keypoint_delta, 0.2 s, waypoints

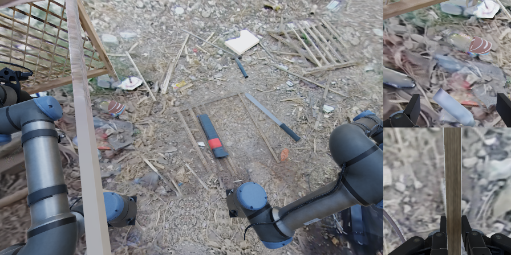R 935 1032 366, -1 100 0, 100 1 -7, 18. L -608 663 469, -4 88 48, 100 1 5, 87. Camera 1092, 0 88 48, 100 1 0

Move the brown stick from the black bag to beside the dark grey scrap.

R492497517518501498481500501
